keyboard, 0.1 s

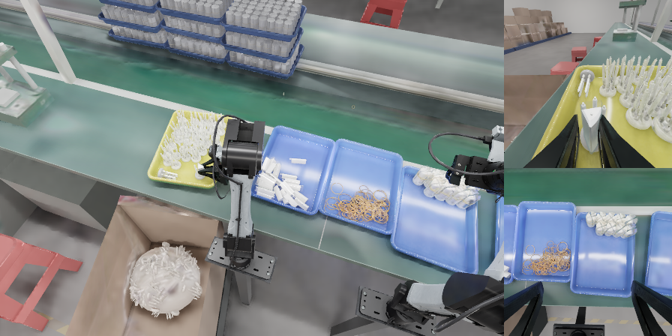R 523 611 365, 13 88 45, 95 2 -30, 98. L -177 853 553, -98 17 6, 6 2 100, 23. Camera 923, -1 84 55, 100 1 0

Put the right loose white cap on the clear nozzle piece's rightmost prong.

L> d3 r3 e1
